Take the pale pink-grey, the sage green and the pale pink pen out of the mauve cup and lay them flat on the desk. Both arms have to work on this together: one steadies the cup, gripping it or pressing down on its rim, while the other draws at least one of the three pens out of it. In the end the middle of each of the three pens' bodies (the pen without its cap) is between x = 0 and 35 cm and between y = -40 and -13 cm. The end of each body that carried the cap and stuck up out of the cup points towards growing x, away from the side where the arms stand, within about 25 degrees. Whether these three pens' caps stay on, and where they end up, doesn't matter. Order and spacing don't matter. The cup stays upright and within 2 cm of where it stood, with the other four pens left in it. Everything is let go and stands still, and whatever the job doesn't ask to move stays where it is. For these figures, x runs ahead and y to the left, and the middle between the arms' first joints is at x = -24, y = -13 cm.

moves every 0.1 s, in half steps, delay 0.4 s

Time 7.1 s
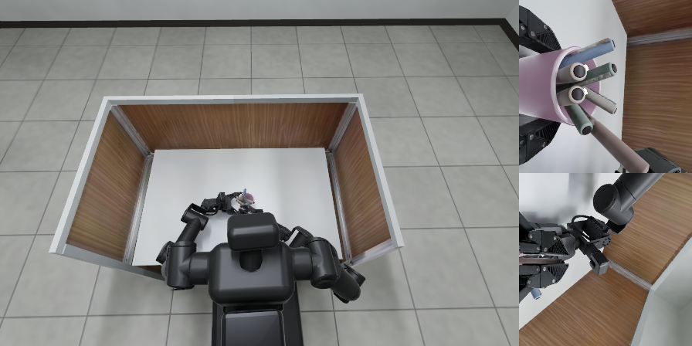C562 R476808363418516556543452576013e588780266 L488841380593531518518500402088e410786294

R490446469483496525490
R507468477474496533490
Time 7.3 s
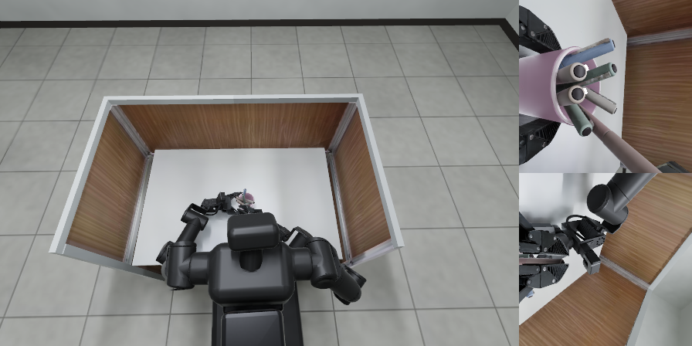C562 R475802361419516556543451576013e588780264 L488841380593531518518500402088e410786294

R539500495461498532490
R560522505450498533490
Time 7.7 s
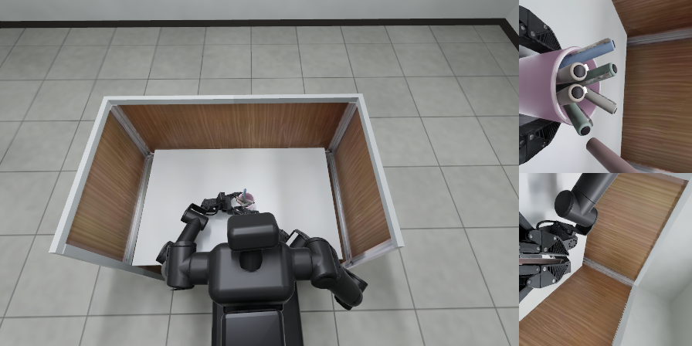C562 R472787354415508552547468582013e589778259 L488841380593531518518500402088e410786294

R575532527437506505490
R573534532438508498490
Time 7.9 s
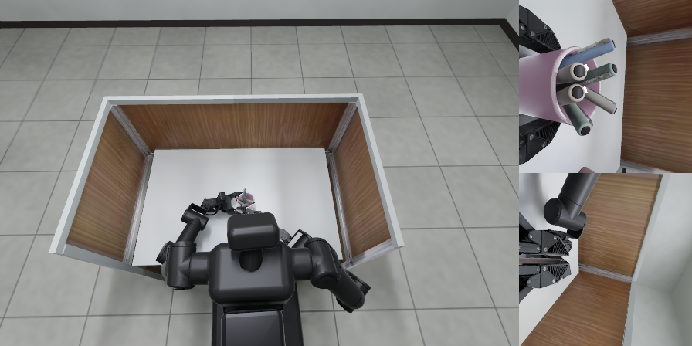C562 R477789354413506549549491587013e591776257 L488841380593531518518500402088e410786294

R570534535441512488490
R570540538445512481490
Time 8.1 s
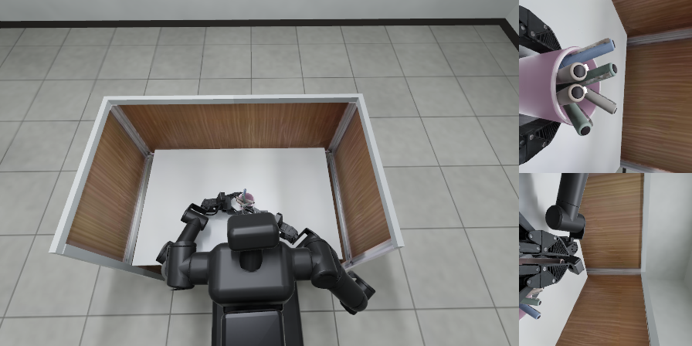C562 R485794356414513549550516585013e594773256 L488841380593531518518500402088e410786294

R569544540450512472490
R572554548454514465490
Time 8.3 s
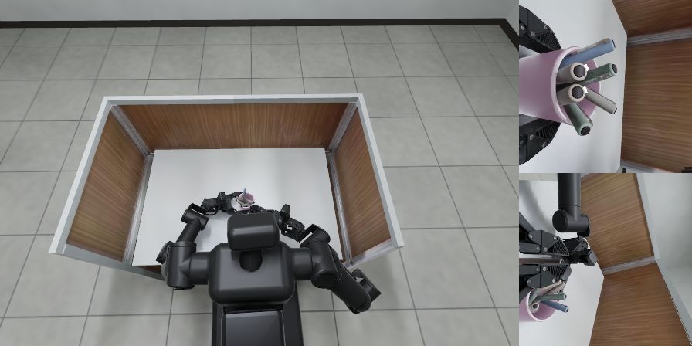C562 R491798357414522546551532579013e596772257 L488841380593531518518500402088e410786294

R567554554461512460490
R563560556465510455490
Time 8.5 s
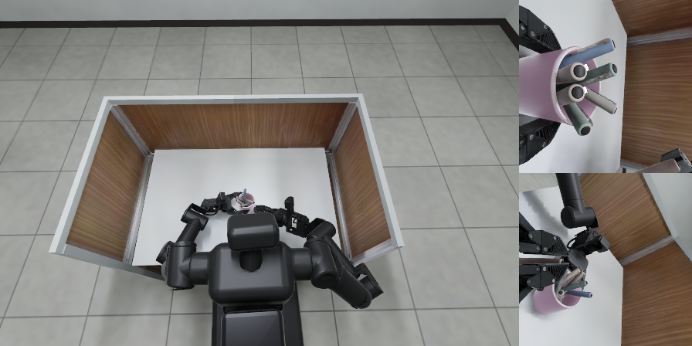C562 R497803359418538543557547567013e598772262 L488841380593531518518500402088e410786294

R554564551463508454490e499474646
R551572545462508450490e503452647
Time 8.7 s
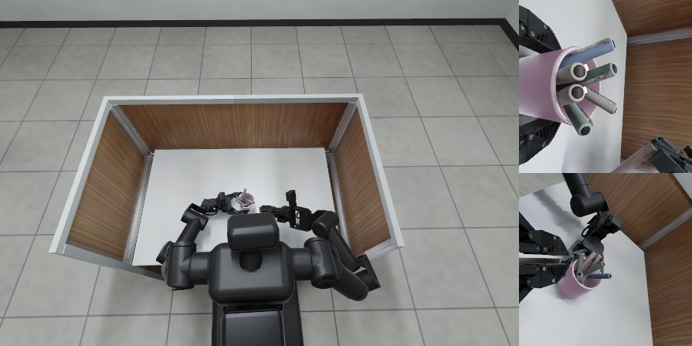C562 R505810361425556537566552554013e597774272 L488841380593531518518500402088e410786294

R556580539463506446490
R549578532463504446490
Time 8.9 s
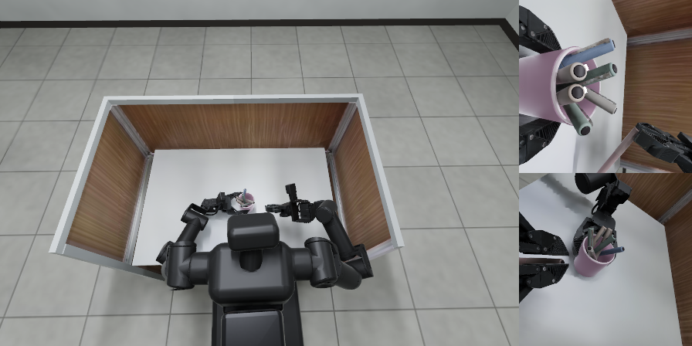C562 R514819367441576528579546541013e594776288 L488841380593531518518500402088e410786294

R536570526467504452490
R524562521474502461490e443464594
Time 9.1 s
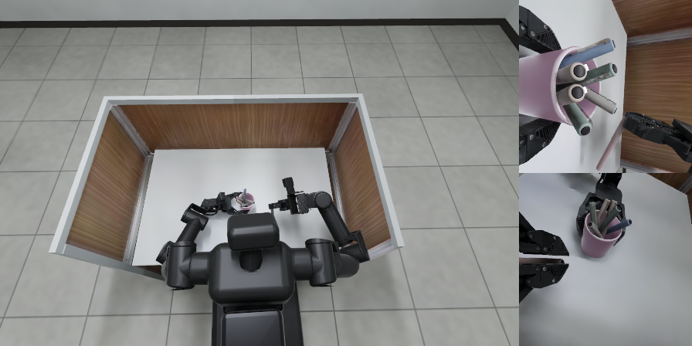C562 R520827371457588518588537531013e593773302 L488841380593531518518500402088e410786294

R513550512483502474490e461468565
R511536512493500483490
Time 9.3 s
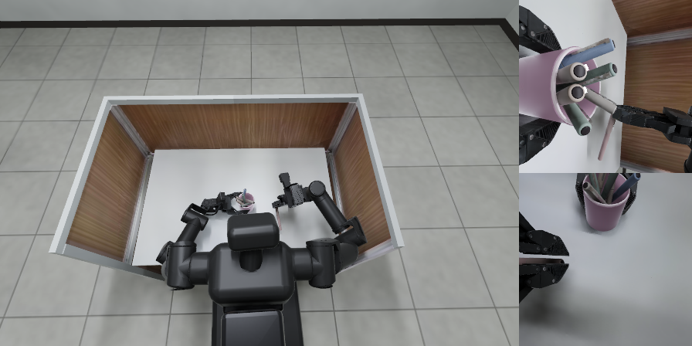C562 R525834373471595508593526527013e591770312 L488841380593531518518500402088e410786294

R505522507498500493490
R499512501
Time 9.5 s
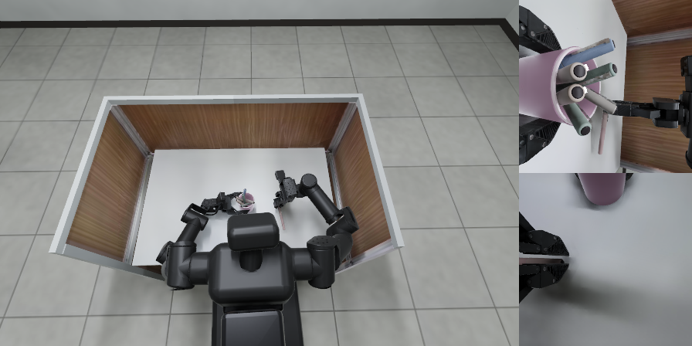C562 R528841374486599497596514523013e585767322 L488841380593531518518500402088e410786294

Re505486510
Re505486510
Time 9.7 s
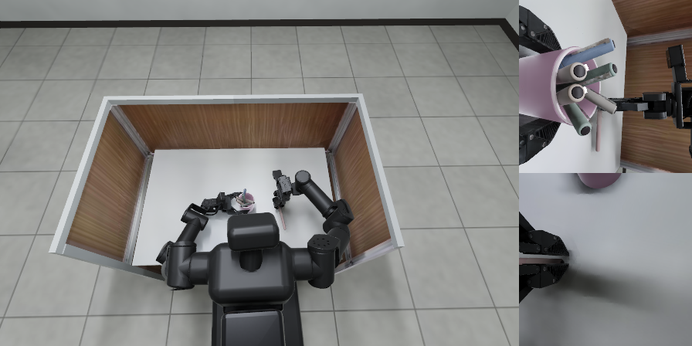C562 R530847376496600492597506522013e581765328 L488841380593531518518500402088e410786294

R504498501
hold
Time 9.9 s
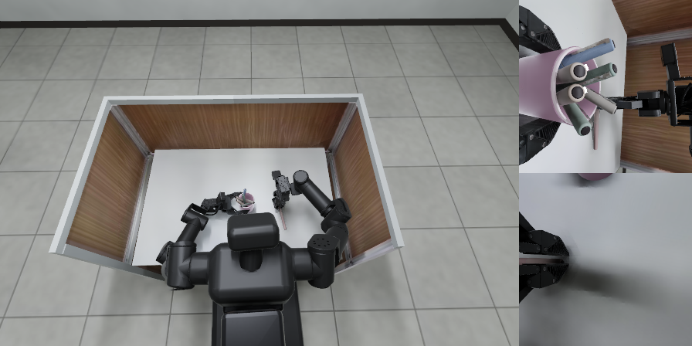C562 R530848376496600492598505522013e580764329 L488841380593531518518500402088e410786294

hold
R500498500499500499517
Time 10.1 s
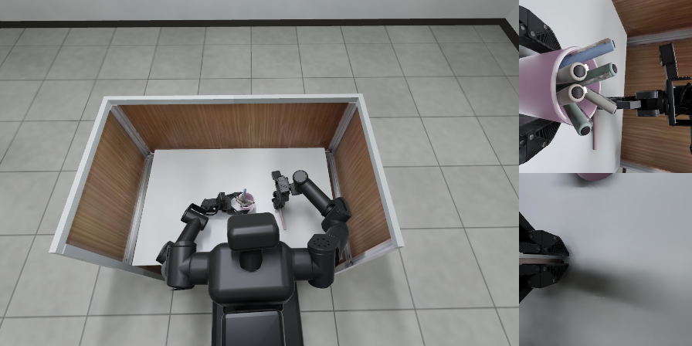C562 R530848376496600492597505522013e580764330 L488841380593531518518500402088e410786294

R499498501500500500517
R499498501500500500514
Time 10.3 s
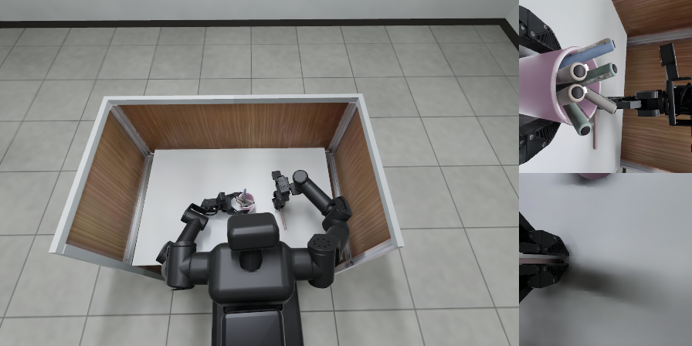C562 R530848376496600492597505522013e581763330 L488841380593531518518500402088e410786294

R500498500500500500506
R500492500e513484506
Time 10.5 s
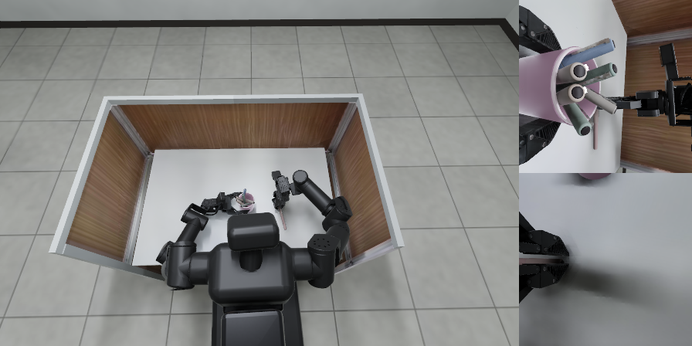C562 R530848376496600492597505522014e581763330 L488841380593531518518500402088e410786294

R500486500503500500500e519482506
R497474503516500500500
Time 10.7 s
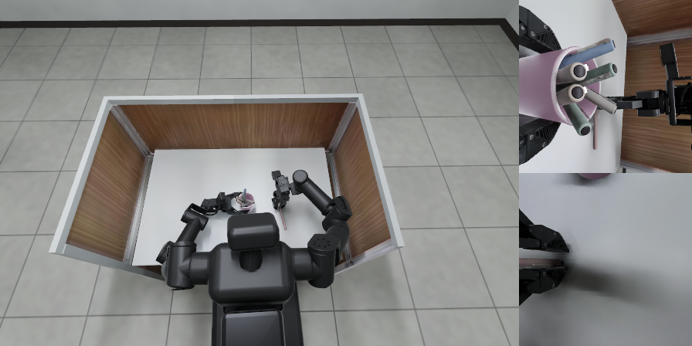C562 R530848376497600492597505522026e580763330 L488841380593531518518500402088e410786294

R489468498524504503500
R475464489537506506500
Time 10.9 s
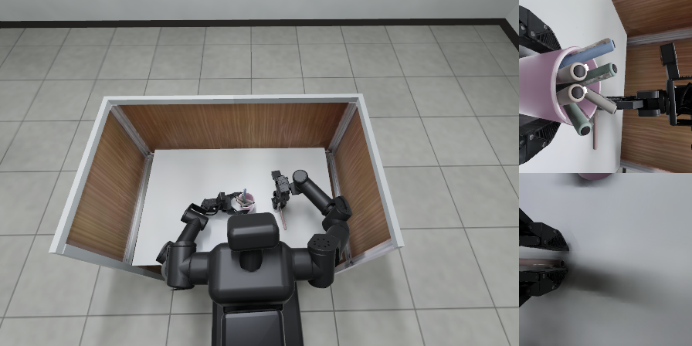C562 R529848376496600491598506521029e581762330 L488841380593531518518500402088e410786294

R465462485549508508500
R450464469555510514500
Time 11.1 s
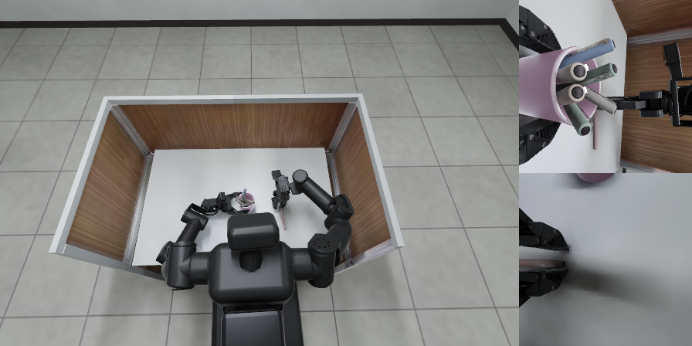C562 R529845377496600497598505521029e585761329 L488841380593531518518500402088e410786294

R441466461555510517500e538530406
R437472447552508517507e523532405
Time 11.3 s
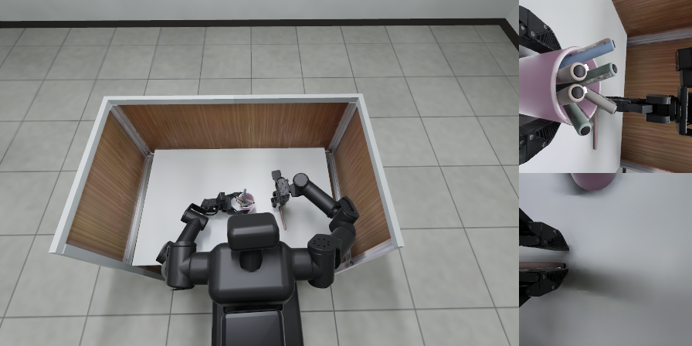C562 R527841378495599511598503519029e590762323 L488841380593531518518500402088e410786294

R440476444551508518507
R441482437548508521509
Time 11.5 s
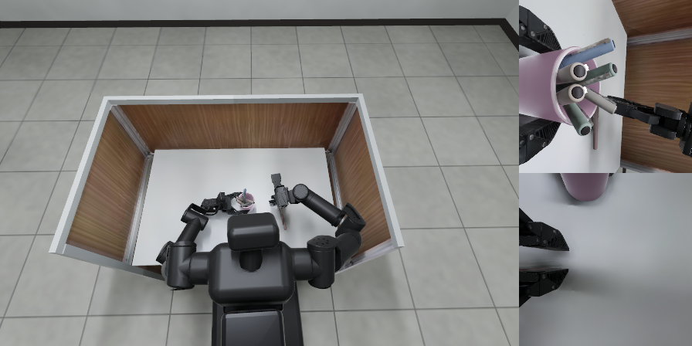C562 R523836378493594533599503515029e595765314 L488841380593531518518500402088e410786294

R445486438545506521505
R444490440545504524506
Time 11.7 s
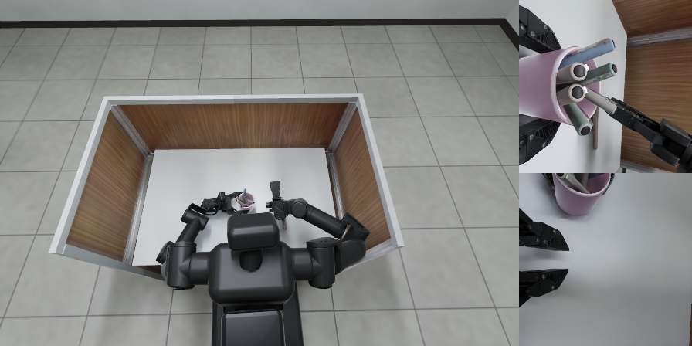C562 R517832376490584554599505512031e598769305 L488841380593531518518500402088e410786294

R446492447548506524505
R449498452548506521507e435546416
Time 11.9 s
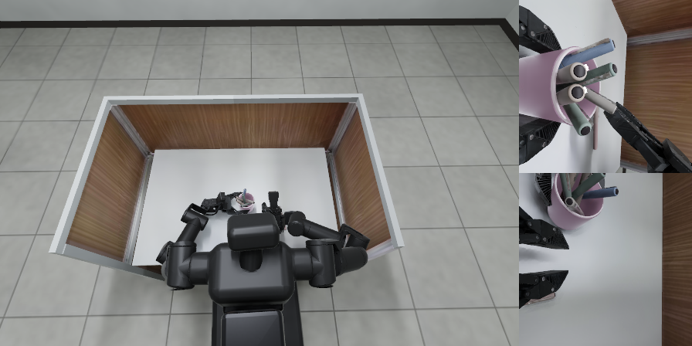C562 R512828373486569571599510510036e597772295 L488841380593531518518500402088e410786294

R451500462551504521505e416548429
R466506472546504517500
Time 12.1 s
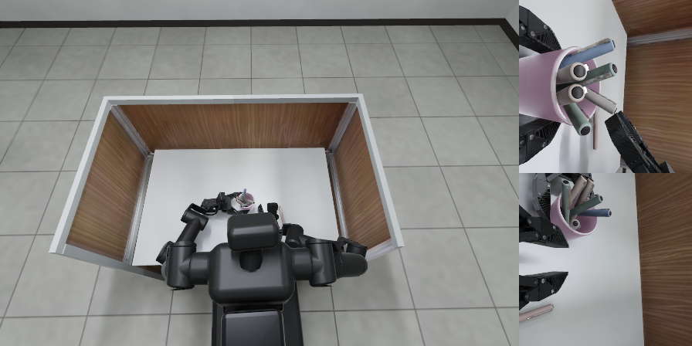C562 R506824369482552584598517511039e595776286 L488841380593531518518500402088e410786294

R475510483539504513500
R485510492527504508500
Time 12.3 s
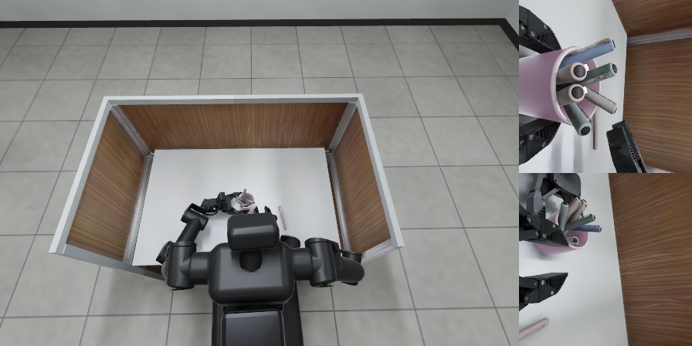C562 R501821365480532593596523513043e589781278 L488841380593531518518500402088e410786294

R493510499517502505500
R497504503509500502500
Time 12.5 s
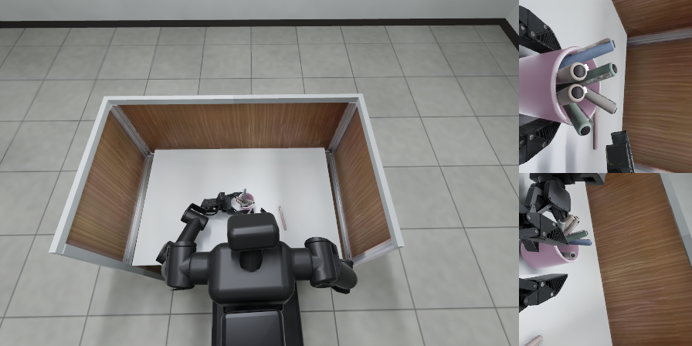C562 R498820363480517597595527516045e583784274 L488841380593531518518500402088e410786294

R499502504
hold
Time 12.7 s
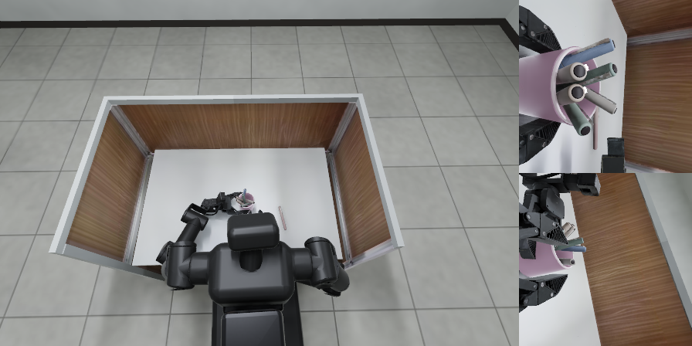C562 R495821361481501598594529518046e574788272 L488841380593531518518500402088e410786294

hold
hold
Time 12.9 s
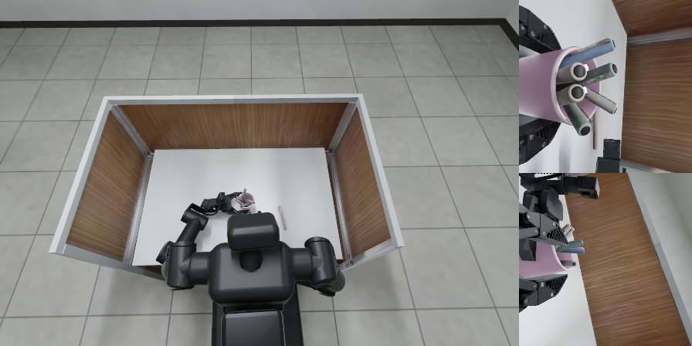C562 R495821361481497598594529519046e571788273 L488841380593531518518500402088e410786294

R499498507500502500479
R498500514499504501479
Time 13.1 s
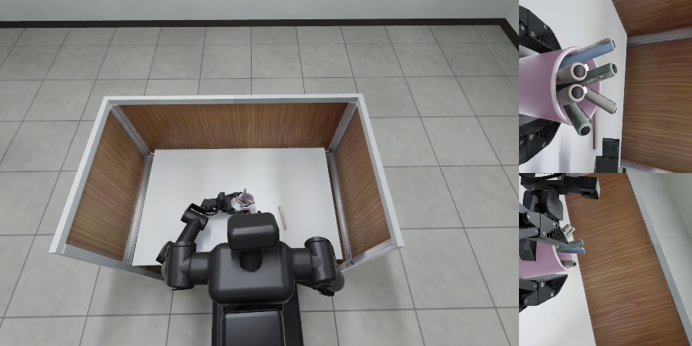C562 R495821361481497598594529520046e571789273 L488841380593531518518500402088e410786294

R496500529499506504485
R495502539499508504495
R494498546500506503500
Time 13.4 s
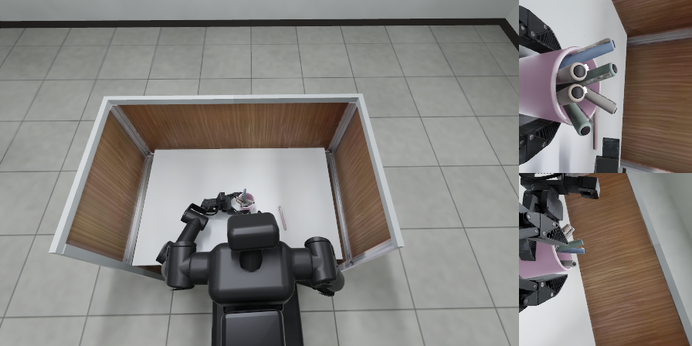C562 R495821361481497598594529519044e570789273 L488841380593531518518500402088e410786294

R493498547500504503500
R495498541
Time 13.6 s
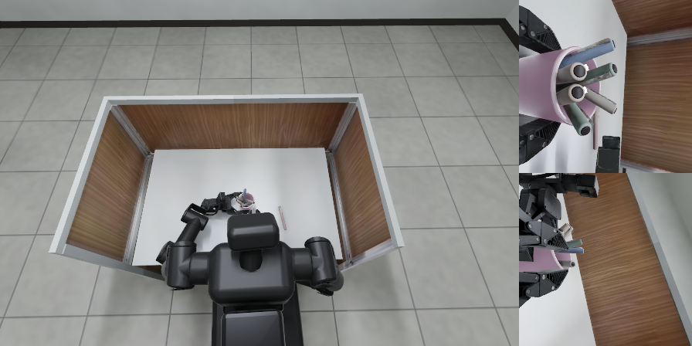C562 R494821364483497598594531517027e569789274 L488841380593531518518500402088e410786294

R496498534
R499500523
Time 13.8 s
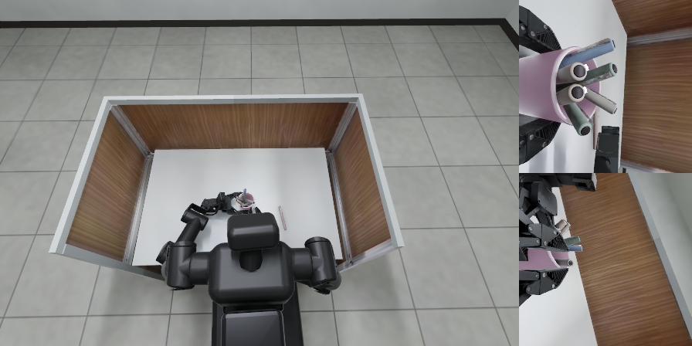C562 R494821367485497599594532515026e567790275 L488841380593531518518500402088e410786294

R498500514
R498500506500500500474
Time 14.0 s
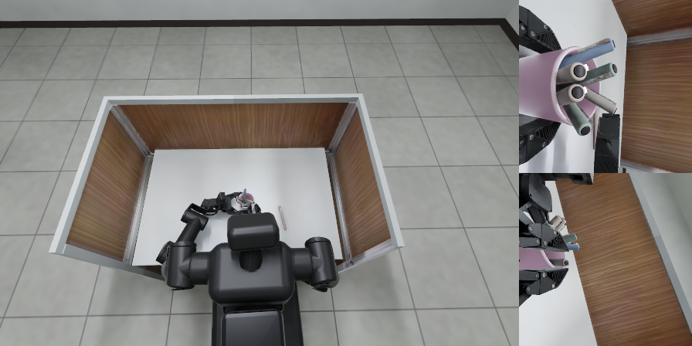C562 R493821373486497599593533514026e565790278 L488841380593531518518500402088e410786294

R500500503500500500474
R501502501500500500484
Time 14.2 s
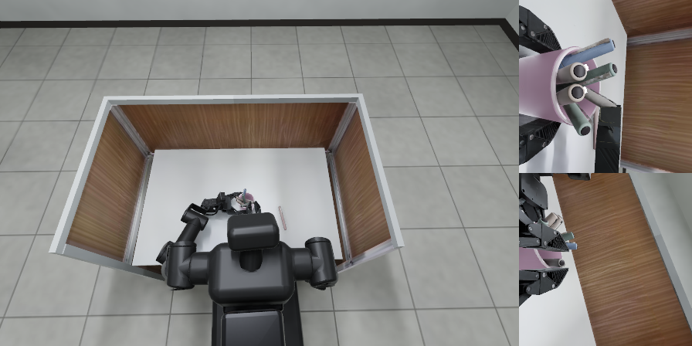C562 R493821375486497599593533514026e564791279 L488841380593531518518500402088e410786294

R501502501500502500487e504498514
R503494497499502499487e512498513
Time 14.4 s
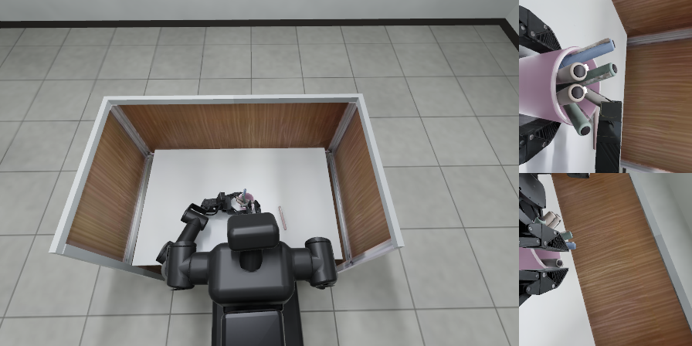C562 R493821376486497599593533514017e564791280 L488841380593531518518500402088e410786294

R505488494499500499487
R514466481
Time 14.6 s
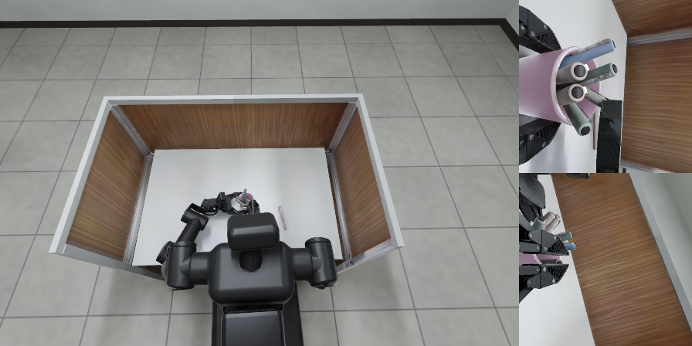C562 R492821376486496599593533515014e563791280 L488841380593531518518500402088e410786294

R522450469
R529434459
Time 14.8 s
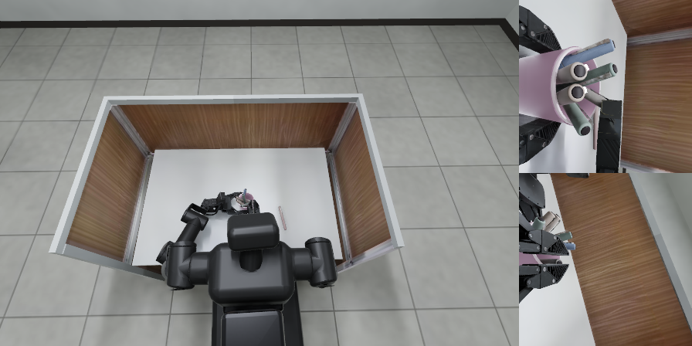C562 R493820376487497599594532514014e564790281 L488841380593531518518500402088e410786294

R533426454
R533424454
